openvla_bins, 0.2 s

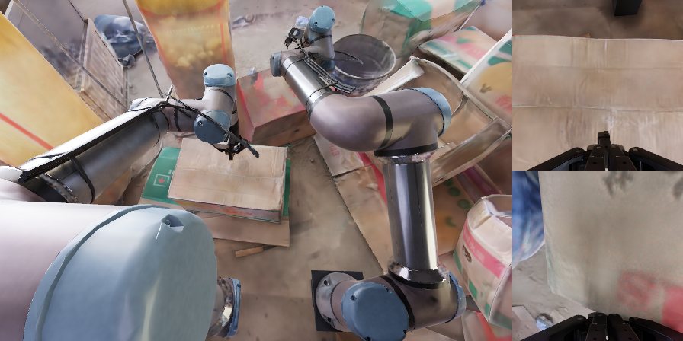R 210 -522 969, -1 -14 99, -88 47 6, 0. L -91 -54 757, 0 56 83, -99 -10 6, 1. Camera 945, -1 -42 -91

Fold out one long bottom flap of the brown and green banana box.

128 125 121 128 128 128 0 128 128 128 128 128 128 1
